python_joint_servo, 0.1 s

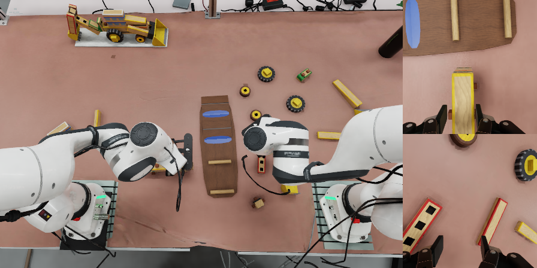R joints 51 1 12 -150 -27 129 55, 214 -255 94, 19 -42 -89, 45 -76 46, 56. L joints -36 -14 -35 -160 -23 153 38, 142 153 128, -1 -12 -99, -100 -1 1, 44. Camera -49 27 1057, 31 3 -95, 0 -100 -3
right.servo_j([0.898, 0.009, 0.209, -2.621, -0.478, 2.244, 0.958])
right.gripper.move(0.056)
left.servo_j([-0.635, -0.243, -0.609, -2.796, -0.402, 2.673, 0.662])
left.gripper.move(0.044)

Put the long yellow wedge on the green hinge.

right.servo_j([0.834, -0.084, 0.151, -2.715, -0.432, 2.315, 1.065])
right.gripper.move(0.055)
